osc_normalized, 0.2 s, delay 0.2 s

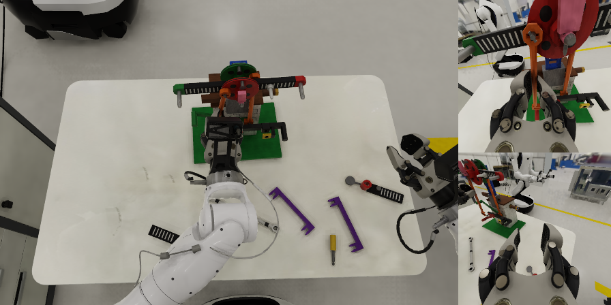R 452 -315 260, 87 49 -4, 49 -87 0, 40. L 557 51 241, 100 1 -2, 1 -98 -17, 9. Camera 186 53 897, 39 -2 -92, -6 -100 0

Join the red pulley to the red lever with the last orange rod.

[0.000, 0.000, 0.000, 0.000, 0.000, 0.000, 0.36, 0.000, -0.002, 0.000, 0.000, 0.000, 0.000, 1.00]
